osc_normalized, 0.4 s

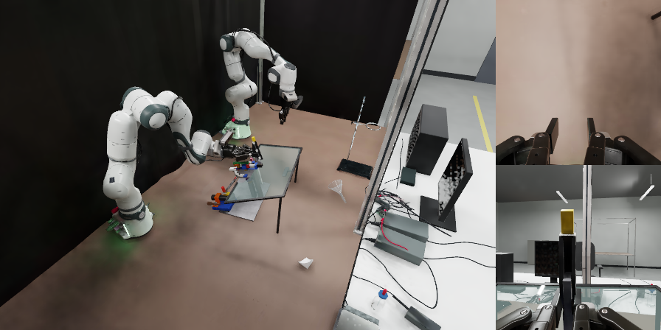R 405 -35 304, 98 18 9, 18 -98 0, 16. L 375 407 282, -5 1 -100, 4 -100 -1, 36. Camera 954 -1103 1122, -39 70 -60, 88 48 0

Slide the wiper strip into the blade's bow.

[0.070, 0.021, 0.033, -0.021, 0.084, 0.032, 1.00, 0.000, 0.000, 0.000, 0.000, 0.000, 0.000, 0.20]
